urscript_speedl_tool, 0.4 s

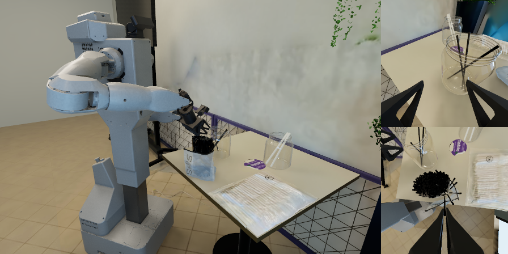R 34 411 1035, 36 87 34, 60 6 -80, 5. L 113 541 1413, 86 39 -32, -35 0 -94, 89. Camera 675, 0 34 94, 100 0 0

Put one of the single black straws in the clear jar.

speedl(in_tool([0.093, 0.002, -0.205, 0.14, 0.01, -0.37]), a=5) # right
rq_move(244) # right
speedl(in_tool([0.000, 0.000, 0.000, 0.00, 0.00, 0.00]), a=5) # left
rq_move(2) # left
